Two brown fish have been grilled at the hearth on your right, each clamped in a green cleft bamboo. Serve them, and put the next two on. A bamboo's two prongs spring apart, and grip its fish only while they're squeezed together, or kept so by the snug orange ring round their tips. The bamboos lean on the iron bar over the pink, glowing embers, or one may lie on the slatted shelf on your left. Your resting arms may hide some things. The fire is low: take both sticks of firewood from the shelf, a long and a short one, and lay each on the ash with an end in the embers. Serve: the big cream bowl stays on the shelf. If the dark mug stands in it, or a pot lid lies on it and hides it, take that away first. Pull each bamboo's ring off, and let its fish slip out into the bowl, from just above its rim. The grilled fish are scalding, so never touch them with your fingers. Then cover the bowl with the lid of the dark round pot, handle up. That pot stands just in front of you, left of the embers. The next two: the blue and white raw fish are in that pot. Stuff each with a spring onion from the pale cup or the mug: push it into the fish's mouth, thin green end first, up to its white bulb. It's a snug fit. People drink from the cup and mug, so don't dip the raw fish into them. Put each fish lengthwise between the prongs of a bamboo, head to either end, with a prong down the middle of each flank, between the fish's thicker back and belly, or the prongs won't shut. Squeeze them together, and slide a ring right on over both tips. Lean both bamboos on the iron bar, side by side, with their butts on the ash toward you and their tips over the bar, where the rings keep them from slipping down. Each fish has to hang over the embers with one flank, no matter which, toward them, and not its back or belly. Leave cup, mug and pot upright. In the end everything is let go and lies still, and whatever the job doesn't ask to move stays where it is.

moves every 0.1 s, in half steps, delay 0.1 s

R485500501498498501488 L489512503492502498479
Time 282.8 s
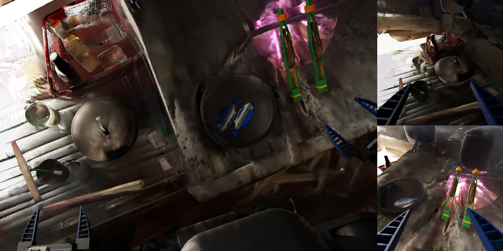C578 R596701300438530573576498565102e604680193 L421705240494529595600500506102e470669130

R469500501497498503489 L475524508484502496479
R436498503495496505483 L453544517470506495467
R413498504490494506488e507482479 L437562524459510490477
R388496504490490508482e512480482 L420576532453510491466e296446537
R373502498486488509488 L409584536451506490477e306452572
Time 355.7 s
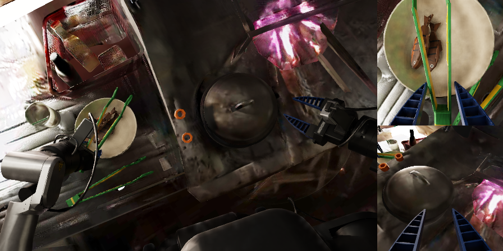C578 R570712307428546551554491584046e623668205 L426751284517594529586500450047e410675199

R578508525503530523500
R553504519503520515500
R524498512502510509500 Le494492501
R507498506 Le494492501
R499496504
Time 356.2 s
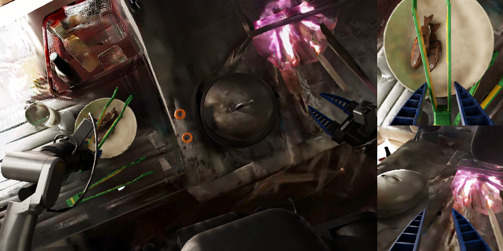C578 R585714311434535566571500571046e616674201 L426751284517594529587500450047e410674199

R500496502
R500496502
R500496502
R500496502
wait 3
L500500500500500500460
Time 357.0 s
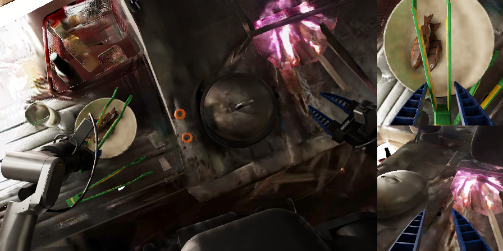C578 R585713311434535566571500571046e616674201 L426751284517594529586500450047e409674199

L500500500500500500460
L500500500500500500467
L500500500500500500474
L500500500500500500473
L500500500500500500473
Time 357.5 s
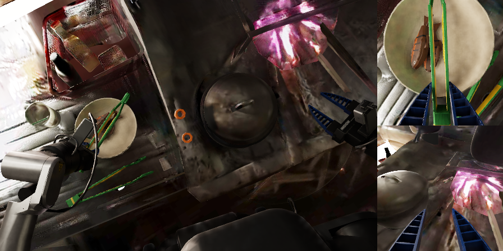C578 R585713311434535566571500571046e616674201 L426751284517594529586500450028e409673198

L500484500
L500468500
L483442492502492500490
L466426479502482500490
L430434456508468500490
L407448441515458499490
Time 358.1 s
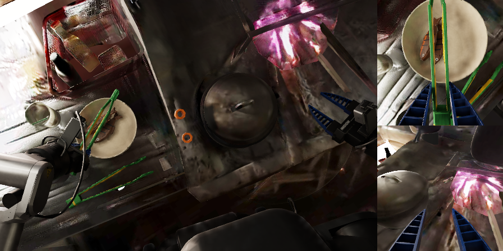C578 R585713311434535566571500571046e616674201 L420739281514594532591500459028e405668192

L395460425516452500490
L397462424519452498490
L394468421517450498490
L392472420515448497490
L399512426505452497490
